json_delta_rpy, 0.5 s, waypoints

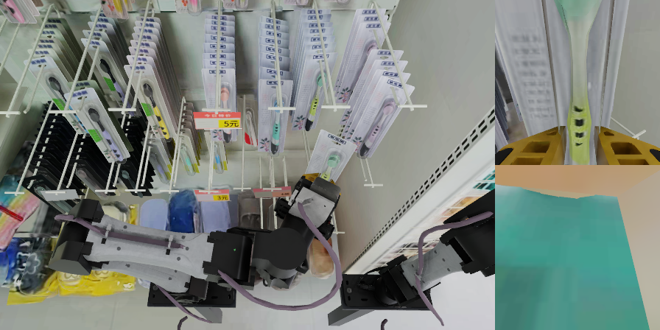R 270 -508 789, 83 -1 -56, -3 -100 -2, 94. L 126 -38 819, 87 -48 0, -48 -87 -5, 17. Camera -151 80 1371, 49 2 -87, 1 -100 -2

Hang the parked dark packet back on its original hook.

{"right": {"position": {"x": 0.1, "y": 0.2, "z": 0.1}, "rotation": {"roll": 0.0, "pitch": -0.1, "yaw": 0.0}}, "left": {"position": {"x": 19.2, "y": 4.4, "z": -3.3}, "rotation": {"roll": -1.3, "pitch": 0.6, "yaw": 7.1}, "grip": 0.00}}
